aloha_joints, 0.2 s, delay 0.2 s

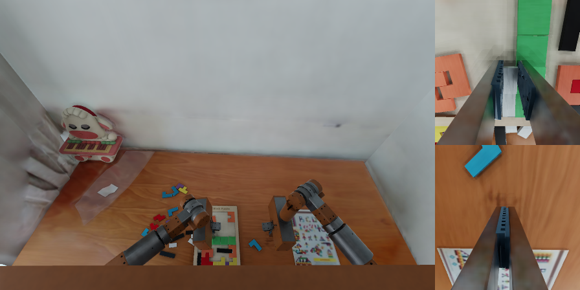R joints 116 -75 -125 -88 28 100 -56, 325 -212 57, 1 3 -100, 100 0 1, 0. L joints -94 -102 141 -83 -3 85 38, 336 27 25, 0 -21 -98, -100 0 0, 13. Torso joints 294. Base. Camera 58 -1 885, 66 0 -75, 0 -100 0
[-1.633, -1.784, 2.463, -1.449, -0.051, 1.486, 0.668, 0.15, 2.030, -1.317, -2.188, -1.531, 0.489, 1.742, -0.972, 0.00, 0.294, 0.000, 0.000, 0.000]

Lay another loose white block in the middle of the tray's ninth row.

[-1.633, -1.783, 2.463, -1.449, -0.051, 1.486, 0.674, 0.32, 2.030, -1.317, -2.188, -1.531, 0.489, 1.742, -0.972, 0.00, 0.294, 0.000, 0.000, 0.000]
